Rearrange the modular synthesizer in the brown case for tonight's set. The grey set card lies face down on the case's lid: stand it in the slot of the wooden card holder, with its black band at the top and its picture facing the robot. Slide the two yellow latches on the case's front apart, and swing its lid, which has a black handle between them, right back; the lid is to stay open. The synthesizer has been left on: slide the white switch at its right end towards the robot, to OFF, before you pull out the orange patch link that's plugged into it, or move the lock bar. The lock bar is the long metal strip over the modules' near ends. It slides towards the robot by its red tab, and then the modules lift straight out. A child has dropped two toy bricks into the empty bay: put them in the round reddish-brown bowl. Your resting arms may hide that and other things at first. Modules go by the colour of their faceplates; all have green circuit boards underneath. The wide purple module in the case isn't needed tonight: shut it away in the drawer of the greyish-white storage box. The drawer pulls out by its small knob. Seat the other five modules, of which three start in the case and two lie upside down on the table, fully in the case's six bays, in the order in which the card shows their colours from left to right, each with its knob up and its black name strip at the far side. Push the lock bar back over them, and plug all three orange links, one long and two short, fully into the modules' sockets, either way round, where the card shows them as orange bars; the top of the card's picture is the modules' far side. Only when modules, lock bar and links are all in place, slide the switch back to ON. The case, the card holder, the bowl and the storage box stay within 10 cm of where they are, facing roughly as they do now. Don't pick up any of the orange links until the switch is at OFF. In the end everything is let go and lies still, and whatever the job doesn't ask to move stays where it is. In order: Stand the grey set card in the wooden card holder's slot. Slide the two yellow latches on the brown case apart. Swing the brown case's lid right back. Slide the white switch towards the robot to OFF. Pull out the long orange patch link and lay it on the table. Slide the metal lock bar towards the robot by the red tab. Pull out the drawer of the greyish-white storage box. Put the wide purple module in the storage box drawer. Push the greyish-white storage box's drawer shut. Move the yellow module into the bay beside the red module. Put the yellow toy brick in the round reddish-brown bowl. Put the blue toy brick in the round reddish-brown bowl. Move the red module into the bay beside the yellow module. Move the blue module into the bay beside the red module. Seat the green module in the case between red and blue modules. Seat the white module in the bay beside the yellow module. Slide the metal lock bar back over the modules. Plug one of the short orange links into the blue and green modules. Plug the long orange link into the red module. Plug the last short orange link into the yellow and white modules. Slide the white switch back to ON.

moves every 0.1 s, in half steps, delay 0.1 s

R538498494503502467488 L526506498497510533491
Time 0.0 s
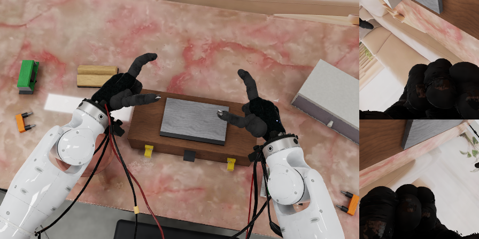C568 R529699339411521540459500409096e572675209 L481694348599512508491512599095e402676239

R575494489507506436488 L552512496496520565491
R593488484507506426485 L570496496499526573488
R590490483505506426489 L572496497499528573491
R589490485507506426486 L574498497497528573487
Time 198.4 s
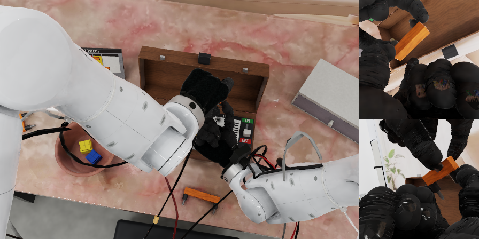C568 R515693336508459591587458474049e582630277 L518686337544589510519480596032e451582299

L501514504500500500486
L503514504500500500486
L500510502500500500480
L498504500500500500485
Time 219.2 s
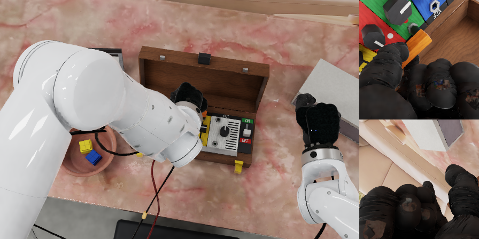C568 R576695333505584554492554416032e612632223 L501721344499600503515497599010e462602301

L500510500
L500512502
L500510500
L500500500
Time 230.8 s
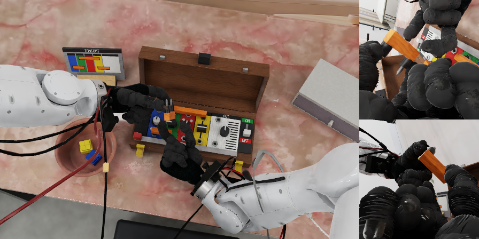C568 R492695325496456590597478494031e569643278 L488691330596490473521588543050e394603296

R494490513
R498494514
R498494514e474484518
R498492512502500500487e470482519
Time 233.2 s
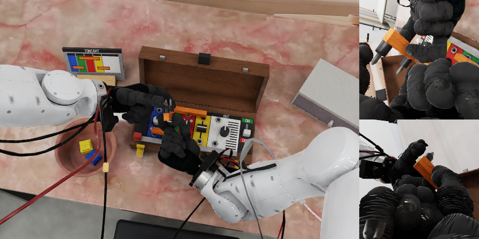C568 R491693329495456589597478494009e564638283 L488691330596490473521588543065e393603295

L455506513
Re487494506 L429510523
Re487494506 L409510530
R505480507475510524495 L418508532528502524500
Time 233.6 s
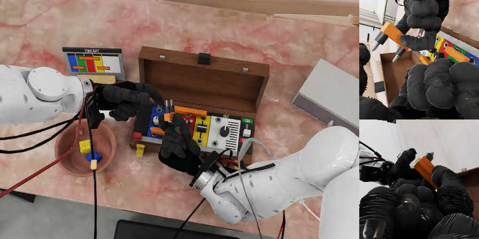C568 R491694329496456590597478494009e564637283 L478691333596490472522588543066e390603293

R517464518448524548495 L436506530556508548500e469454466
R519454517440528557495 L451492527564512551493e475448465
R519454517440528557495e562486479 L454490529564512549493
R519454517442528557495e565488474 L453494523562512551493
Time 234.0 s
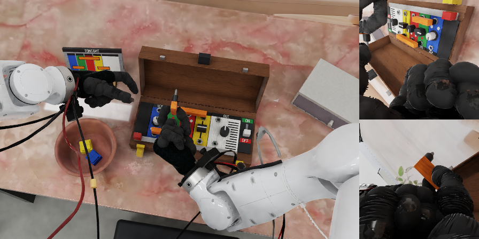C568 R494688332518493598598505482009e569634282 L464694339590533471499568573063e385595287

R525454517440532559495 L453496523562512551500
R520454513440530557495 L453500521562514551495
R517448518442528557495 L452502519562514551500e508486501
R517448520442528557495 L452504517561512554494e509500509
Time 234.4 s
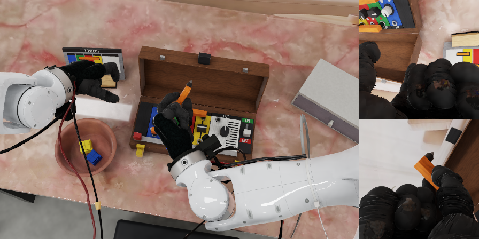C568 R498680335530553579581529449009e582630277 L452693346562578494489516598052e388588287

R519446519444530557495e546484471 L454506515560510552500
R519444519444530557495e542490470 L453512513558514552495
R519450519442530557495 L451516511559514554500
R518476510444530557495 L449518514559512554495
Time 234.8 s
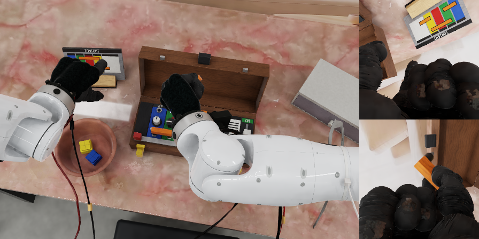C568 R502672338513591540554528421009e590627272 L442692352529590533501466594044e393591292

R516502502443530555495 L449520514559512554500
R525530492460534532495 L471518506531506530500
R531536491483538507495 L492508503517510520500e557510532
R519576465484536498495 L500508498503506508500
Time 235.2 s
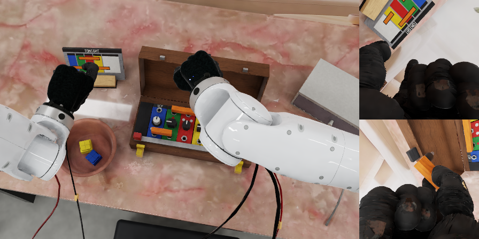C568 R507673339495598516529517406009e592629269 L436694354512584553514445583039e401597299

R511602450484534498495e470552504 L498504498
R512620442482534499495e467562499
R511622440480534499495
R512620442480534499495
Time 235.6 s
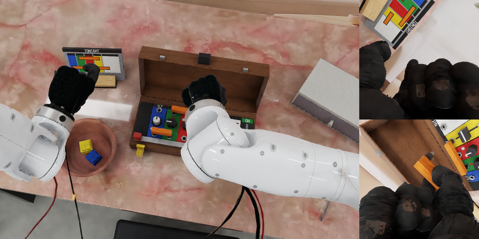C568 R511690333498599510503510401009e587638269 L436695354511584554517445582039e403598300

R510616446482534499495
R504604459486520498495e470570474
R496592474490504499495e480574459
R495562479492502501495
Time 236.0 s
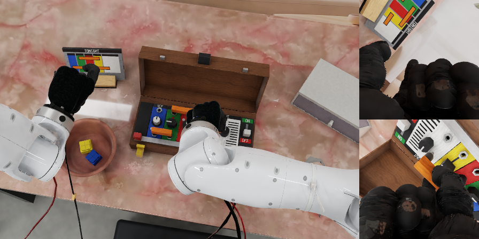C568 R514712327500600503485503401009e581649267 L436695354511584554517445582039e403598300

R495528482494500501495
R492508489
R494506489
R496506488
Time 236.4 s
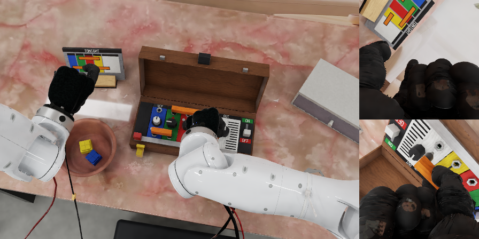C568 R514714326500600502484502401009e580653264 L436695354511584554517445582039e403598300

R497506490
R497504492
R497502494
R497500496
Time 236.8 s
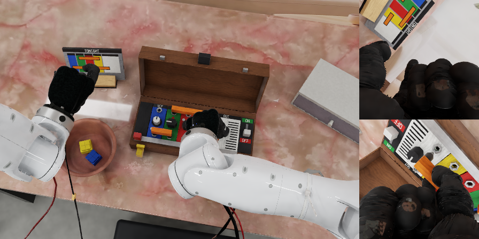C568 R514715325500600501484501401009e580653264 L436695354511584554517445582039e403598300

hold
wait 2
R500502500498502500495
R500504502496506501495
R501506504
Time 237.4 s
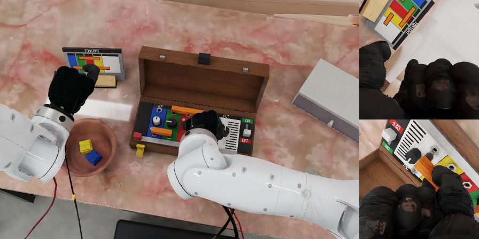C568 R514716324500600499483499401009e580654264 L436695354511584554517445582039e403598300

R501508504e491524481
R500514502e492530475
R501522494
R501514496
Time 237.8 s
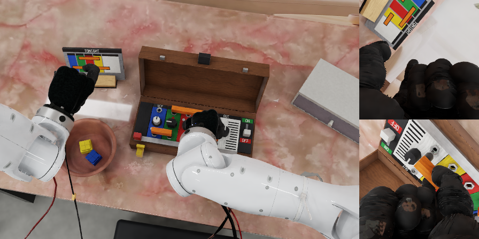C568 R513718325499600499482499402009e579657262 L436695354511584554517445582039e403598300

R500512500
R500514500e493522481
R502512498e493524479
R501514496
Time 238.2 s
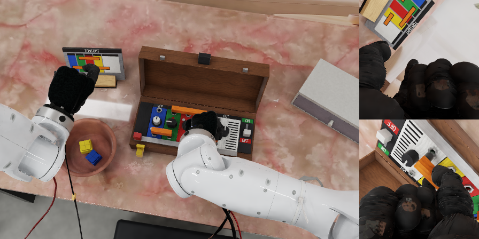C568 R513719325500600499482499402009e578659260 L436695354511584554517445582039e403598300

R500516500
R500512500
R502512498e494516485
R502514498e493520481
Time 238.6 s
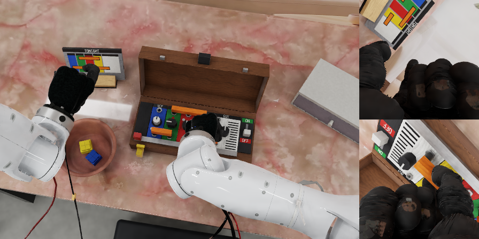C568 R513721325500600499482499402009e577661258 L436695354511584554517445582039e403598300

R499514496
R500500500500500500495
hold
hold
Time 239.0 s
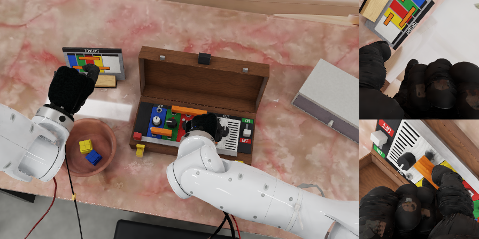C568 R513722325499600500482500402009e576662257 L436695354511584554517445582039e403598300

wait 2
R500502500500500500514
R500500500500500500511
R502496500500500500514
R502490500500500500509
R502474502e499504494
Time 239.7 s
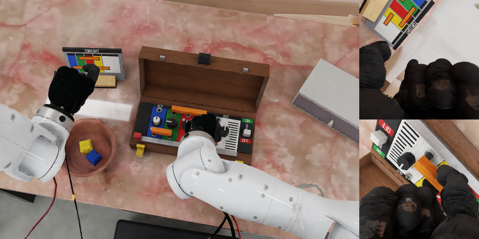C568 R513721324499600499483499402020e577662256 L436695354511584554517445582039e403598300

R501462504e502502498
R500460502
R504458501
R563468517514500498506
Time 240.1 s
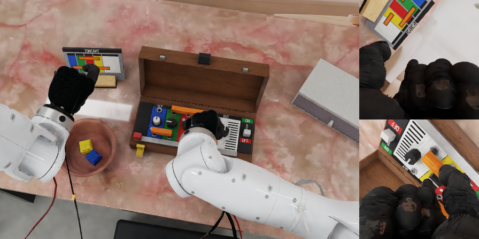C568 R514714324499600499482499402021e580661254 L436695354511584554517445582039e403598300

R620484529526500496506
R659510525525504492509
R661520521525504492507e579472405
R600516507513504494500e541486437
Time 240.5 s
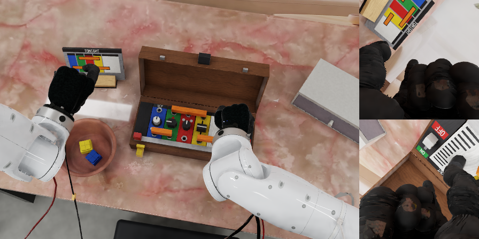C568 R535711331501598517484517403030e591657247 L436695354511584554517445582039e403598300

R541514492
hold
hold
hold
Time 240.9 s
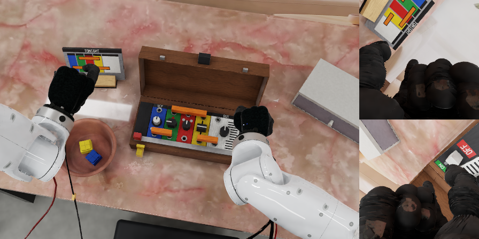C568 R544713331504598520483520404031e595655240 L436695354511584554517445582039e403598300

R500518502
R500536502
R498548498
R497550496
R498532498
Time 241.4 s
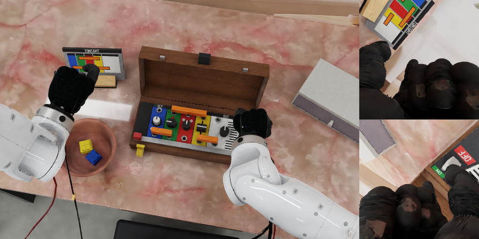C568 R544719332504598521483521404031e594657240 L436695354511584554517445582039e403598300

R499516508
R499508520e488512500
R502504526e488512502
R503504522
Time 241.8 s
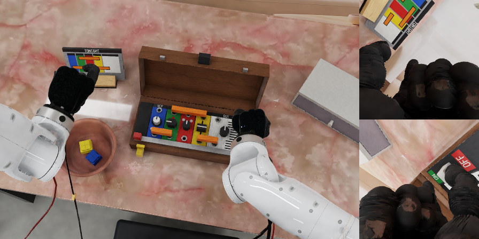C568 R544723334504598520483521404031e592659240 L436695354511584554517445582039e403598300

R501504518
R500500512
R500498514
R500500516
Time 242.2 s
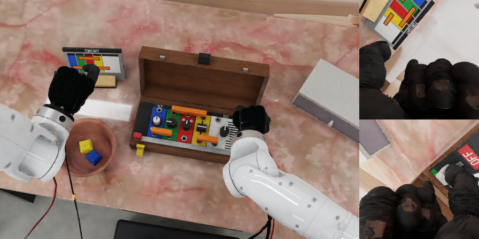C568 R545724336504598520483520404031e591660241 L436695354511584554517445582039e403598300

R501498520
R501498518
R500498512
R499496508
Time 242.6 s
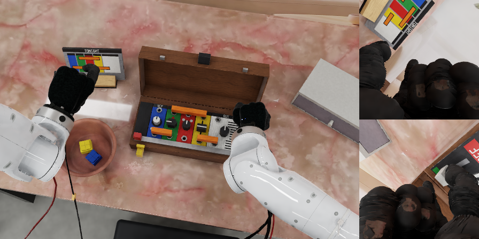C568 R545725338504598519483520403032e590660242 L436695354511584554517445582039e403598300

R499494508
R499494508
R501494508
R501494508
R499494508
R499494508
R498488500
R497482490
R501456492
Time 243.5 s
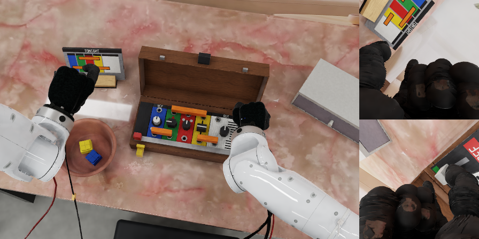C568 R545723338504598520483520404032e591660242 L436695354511584554517445582039e403598300

R505436495
R544422500516496498506
R582424496532492497506
R611438482532494495507
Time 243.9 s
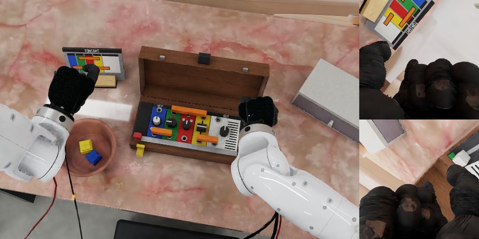C568 R549710338503596528485528405035e597654238 L436695354511584554517445582039e403598300

R614444477529496494505
R614442479531496493507
R614442479531496493506
R573470485515498494500e520460457
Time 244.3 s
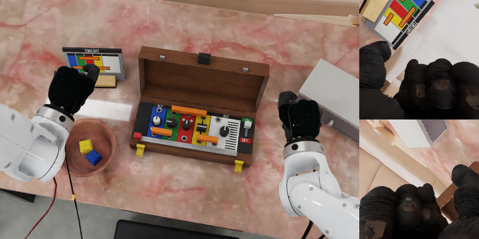C568 R573695334503584554491554416044e609640223 L436695354511584554517445582039e403598300

R529496492e503492481
R501504496
hold
hold
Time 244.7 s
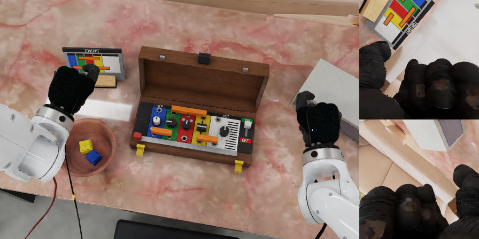C568 R577695333505584554492554416045e610636219 L436695354511584554517445582039e403598300

hold
hold
hold
hold
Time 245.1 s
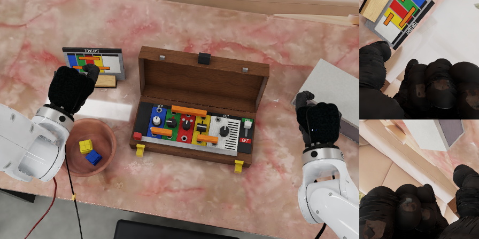C568 R577695333505584554492554416045e610636219 L436695354511584554517445582039e403598300

hold
hold
hold
hold
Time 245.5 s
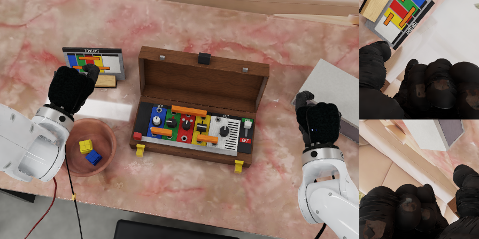C568 R577695333505584554492554416045e610636219 L436695354511584554517445582039e403598300

hold
hold
hold
hold
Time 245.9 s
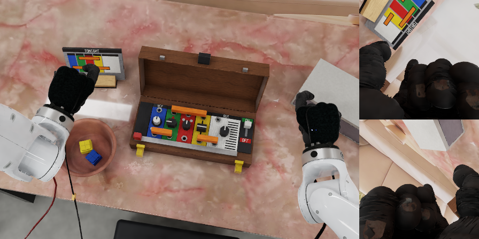C568 R577695333505584554492554416045e610636219 L436695354511584554517445582039e403598300

done
